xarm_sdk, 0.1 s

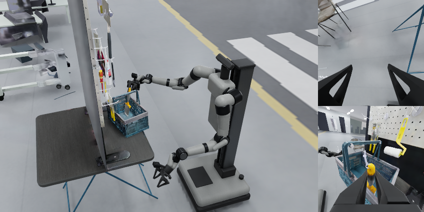R 608 -355 206, 56 82 -7, 82 -55 14, 19. L 591 280 -106, 74 14 -66, -1 -97 -22, 90. Base. Camera 942 1439 1311, -25 -79 -56, -95 30 0
right.set_servo_cartesian([608.4, -355.2, 205.6, 116.7, -80.8, 119.4])
right.set_gripper_position(181)
left.set_servo_cartesian([591.3, 279.8, -106.2, -161.2, -46.2, -14.6])
left.set_gripper_position(847)
base.move(0.0, 0.0, 0.0)

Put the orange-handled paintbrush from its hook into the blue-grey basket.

right.set_servo_cartesian([608.4, -356.3, 204.1, 118.4, -80.8, 117.3])
right.set_gripper_position(0)
left.set_servo_cartesian([591.4, 279.8, -106.3, -161.0, -46.2, -14.8])
left.set_gripper_position(844)
